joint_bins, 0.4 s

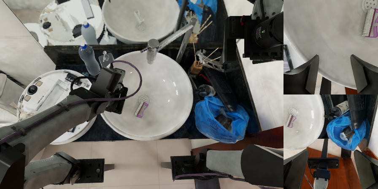R joints -12 87 109 -88 -4 -11, 272 -280 427, 42 -1 -91, 0 -100 1, 87. L joints -30 82 38 -19 -6 -10, 249 99 152, 45 -13 -89, -32 -95 -2, 62. Camera 20 0 811, 37 -3 -93, -3 -100 2

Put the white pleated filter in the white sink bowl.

128 128 128 128 128 128 255 173 131 143 92 142 166 187
